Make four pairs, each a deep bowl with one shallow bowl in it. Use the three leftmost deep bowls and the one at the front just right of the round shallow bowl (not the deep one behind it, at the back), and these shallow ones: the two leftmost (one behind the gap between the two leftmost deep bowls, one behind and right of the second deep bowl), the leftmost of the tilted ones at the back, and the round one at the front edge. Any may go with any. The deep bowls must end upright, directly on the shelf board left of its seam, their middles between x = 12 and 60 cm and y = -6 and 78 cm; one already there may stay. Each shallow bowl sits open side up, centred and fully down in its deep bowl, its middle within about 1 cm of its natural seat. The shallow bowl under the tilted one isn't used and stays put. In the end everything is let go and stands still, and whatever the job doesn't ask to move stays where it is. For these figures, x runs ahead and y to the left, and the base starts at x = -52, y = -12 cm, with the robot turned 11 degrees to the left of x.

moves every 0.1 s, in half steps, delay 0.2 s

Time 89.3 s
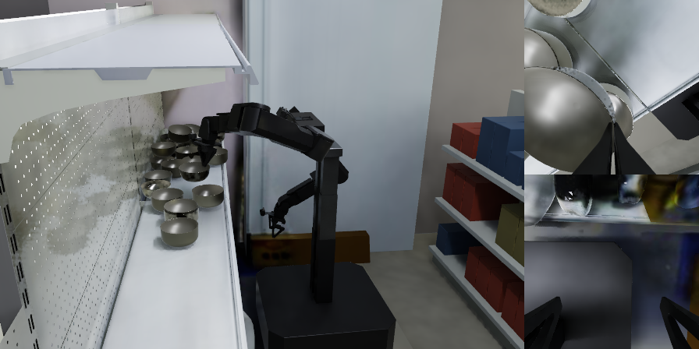C519 R512786826465594496487499599099e594703846 L440657723481598492561518577002e496587668

L532490486
L527490491
L523490491500500498499
L523490491
L519490492
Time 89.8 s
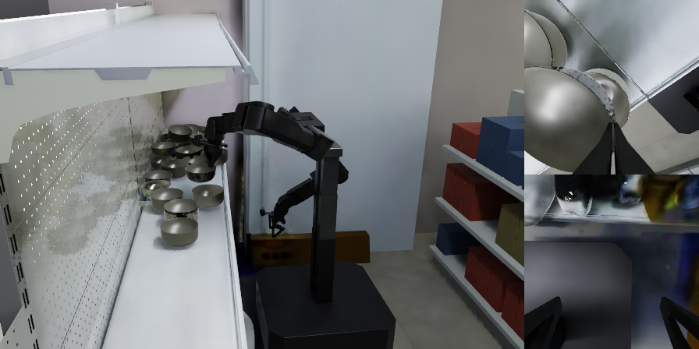C519 R512786826465594496487499599099e594703846 L447657720483598490562519576002e499585666

L521490493500500500499e521484497
L519490490e520482499
L513488494
L508490499
L506494499
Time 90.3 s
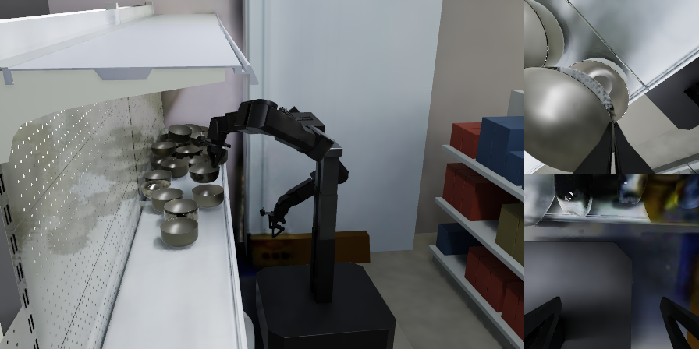C519 R512786826465594496487499599099e594703846 L450657719484598488562519576002e502583665

L506492499
L506492499
L506492499
L502492498
L502494500
hold
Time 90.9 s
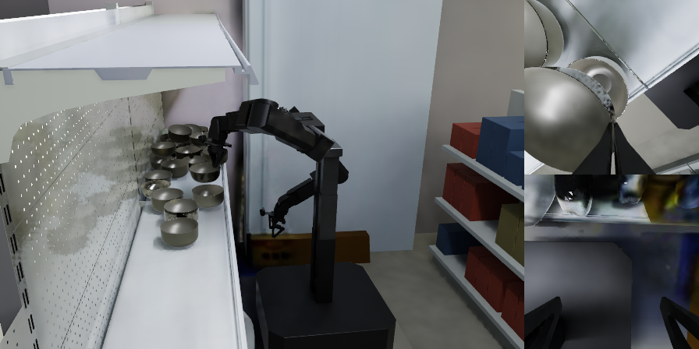C519 R512786826465594496487499599099e594703846 L451657718484598489562519576002e503583665

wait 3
L504530499496500503499
L506556499493500505499
L514570498492504503499
L514554502494504497499e470538494
L511548505497504496499e471540492
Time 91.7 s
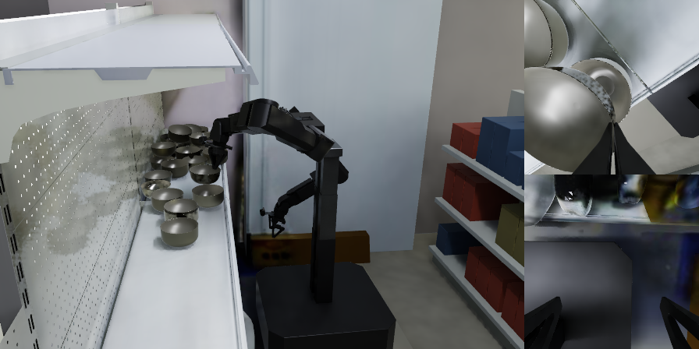C519 R512786826465594496487499599099e594703846 L451660718479597487559523577002e502584665

L503542510
L503540504
L502536502
L502532500
L504532501e483534494
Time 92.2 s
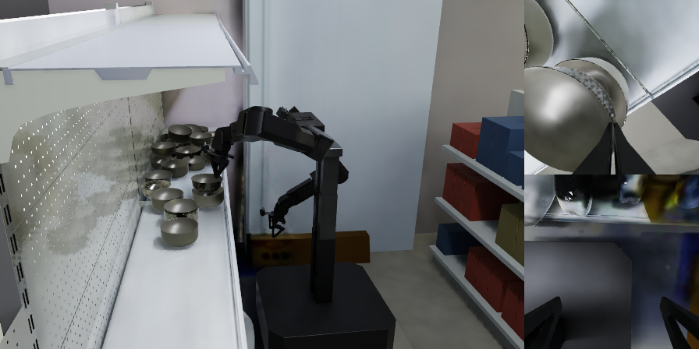C519 R512786826465594496487499599099e594703846 L452668718479597486560524576002e498589664

L504530501e483536492
L505530507
L502522502
L500518502
L501516504
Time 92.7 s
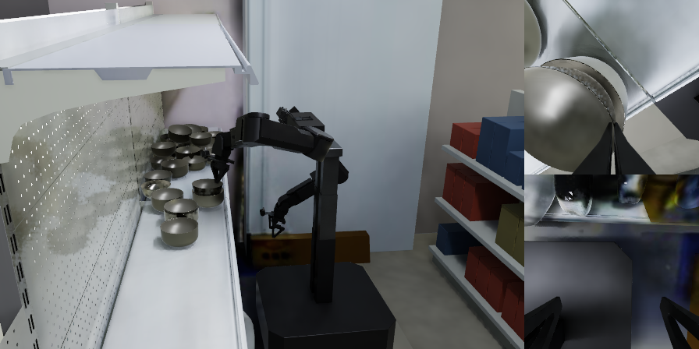C519 R512786826465594496487499599099e594703846 L452673718480597485560524576002e495594663

L502514502
L502510502
L502512502
L502512502
L500510502
L502508502
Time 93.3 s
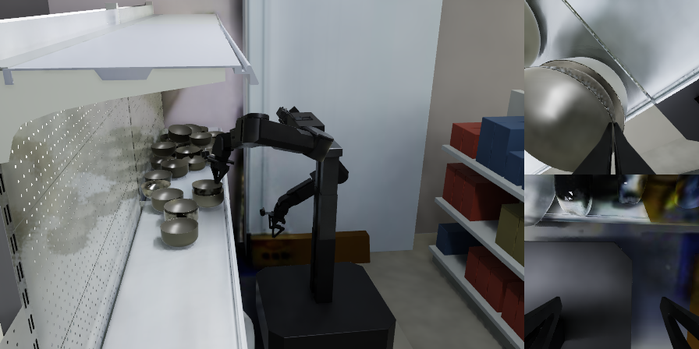C519 R512786826465594496487499599099e594703846 L452674718480597485560524576002e495594663

hold
hold
hold
L499502494
L500500488
L498500486
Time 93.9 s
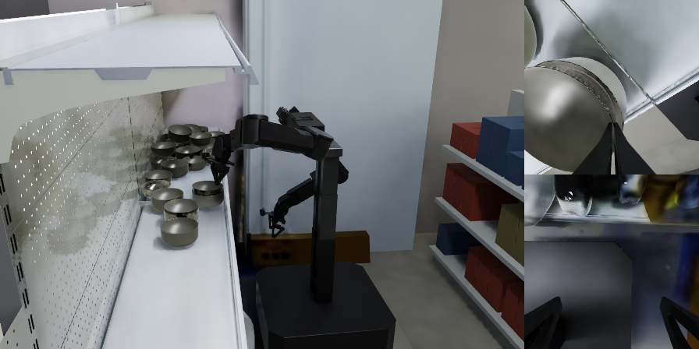C519 R512786826465594496487499599099e594703846 L452676718480597485561524576002e494595663

L496498481
L495498479
L495498477e513514479
L494496481e510512483
L497500494
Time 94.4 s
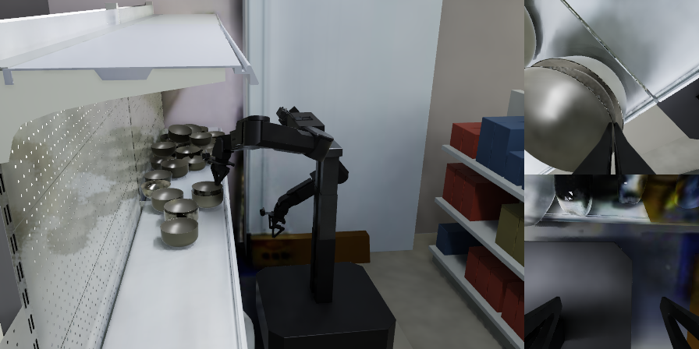C519 R512786826465594496487499599099e594703846 L452676716480597486562524574002e496596661

L496496498
L496496498
L496496498
L496496498
L498496498
L498498498
L496498498
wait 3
L498498500500500500529
L500498500500500500529
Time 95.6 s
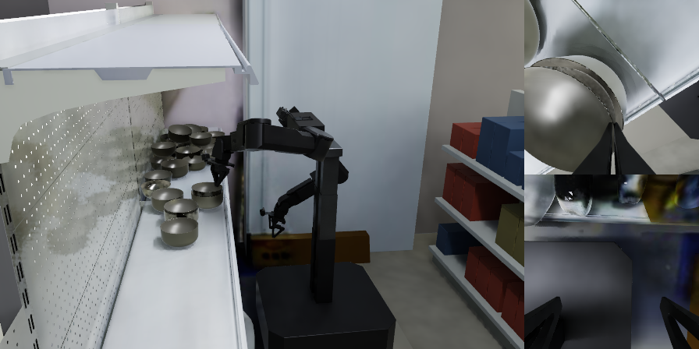C519 R512786826465594496487499599099e594703846 L452676714480597486562524575002e497598660

L500500500500500500522
hold
hold
hold
hold
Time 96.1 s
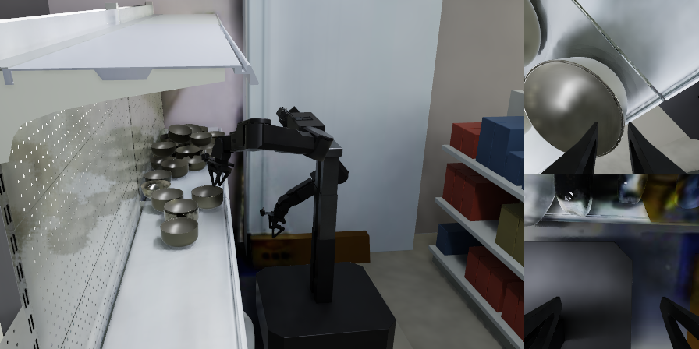C519 R512786826465594496487499599099e594703846 L452676714480597486562524575029e498597659

L502474498
L502446498
L490418483507492511500
L482408469514486520500
L484434450520480521500
L485458444521478523500
L487472440521476523500
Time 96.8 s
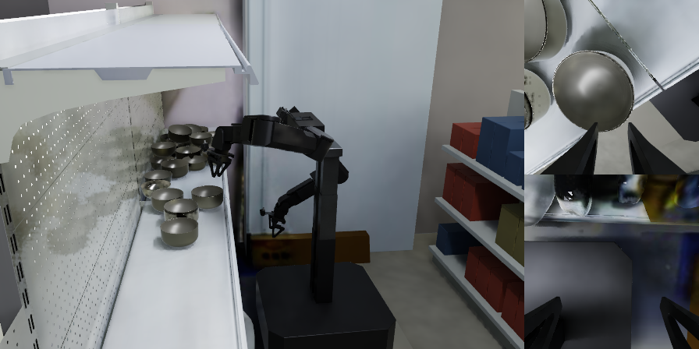C519 R512786826465594496488499599099e594703846 L452663710476597490556522580029e506595654

L489470442521478523500
L489466444519480523500
L489468444519480523500
L492476467512488516500
L494478469512488514500
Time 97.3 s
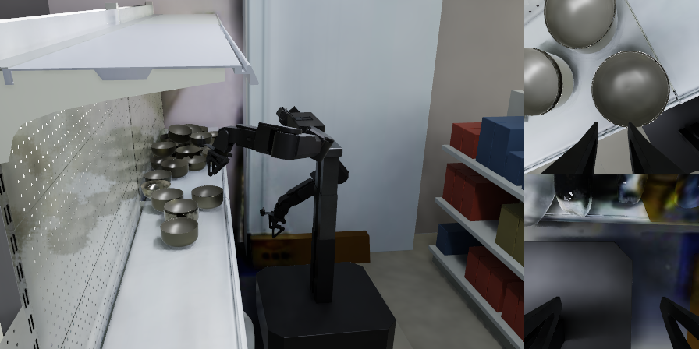C519 R512786826465594496488499599099e594703846 L449657696460592502536514592029e523601642

L490478470512488514500
L491476461512484514500
L493484475509490509500
L496484485507494509500
L494486483507494509500
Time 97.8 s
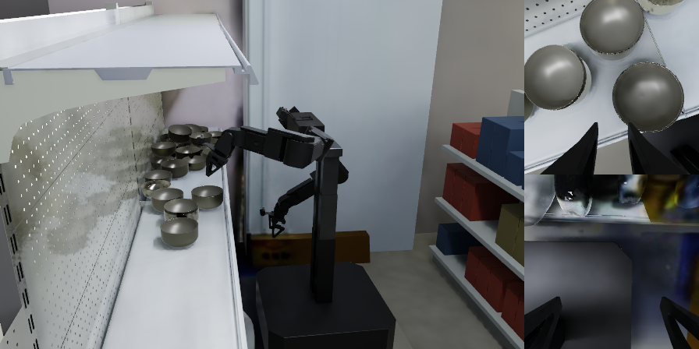C519 R512786826465594496487499599099e594703846 L447653688450587506524507597029e532606638

L496488481507492507500
L496488481505494507500
L496490487505496507500
L494490485505494507500
L496490485505494507500
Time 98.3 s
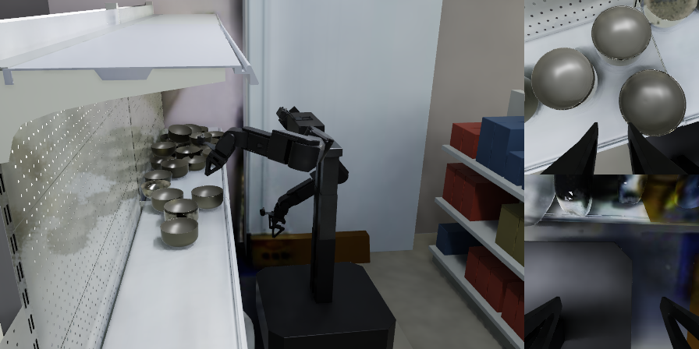C519 R512786826465594496487499599099e594703846 L447651684445583508519503598029e536608636

L497492490503496504500
L499496494
hold
hold
hold
